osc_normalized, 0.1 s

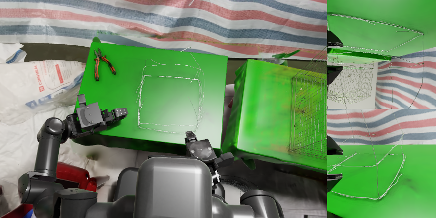R 306 -81 128, 83 25 -49, -50 -2 -87, 29. L 411 196 104, 36 -91 -19, 7 -17 98, 29. Camera 59 12 1246, 31 1 -95, 2 -100 -1

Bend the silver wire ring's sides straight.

[-0.014, -0.003, 0.006, 0.000, 0.000, 0.000, 0.43, -0.004, 0.017, 0.005, 0.000, 0.000, 0.000, 0.42]
